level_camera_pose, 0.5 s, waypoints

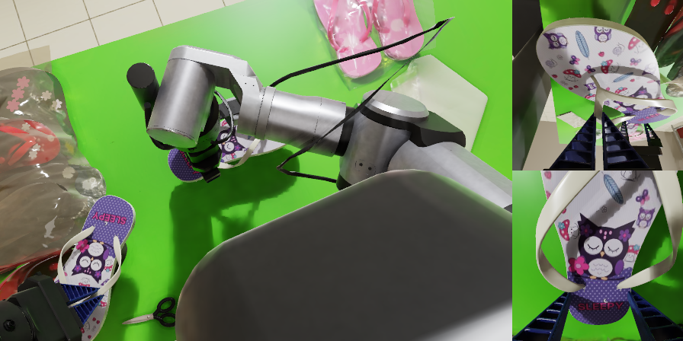R -108 861 211, 0 100 0, 50 0 -86, 71. L -252 765 -38, 35 91 23, -55 0 83, 9. Camera 939, 0 98 21, 100 0 0
R473715303500600500550500414071 L437691240535591523445500583009

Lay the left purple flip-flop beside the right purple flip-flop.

R485715320500600500454500411029 L456692261527591532422501563000
